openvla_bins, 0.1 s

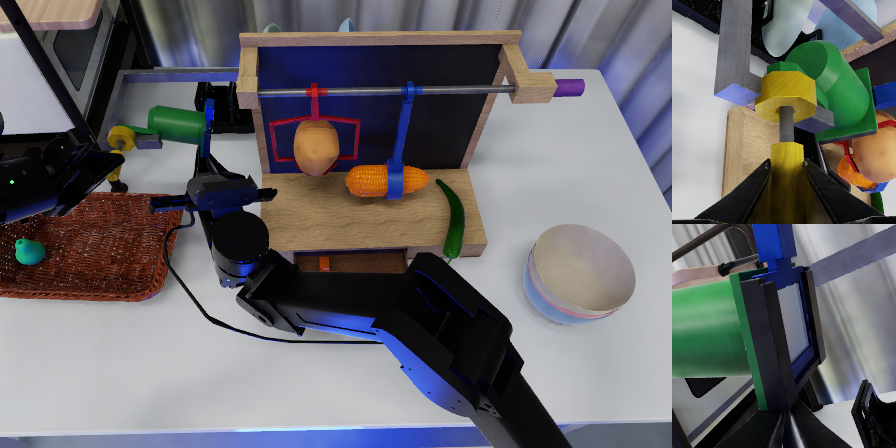R -188 -99 642, -37 -87 32, 80 -12 59, 0. L -266 -70 545, 45 -34 83, 72 -41 -56, 14. Camera 699, 3 -55 -84

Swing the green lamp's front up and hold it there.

128 127 128 128 128 128 1 128 128 128 128 128 128 0
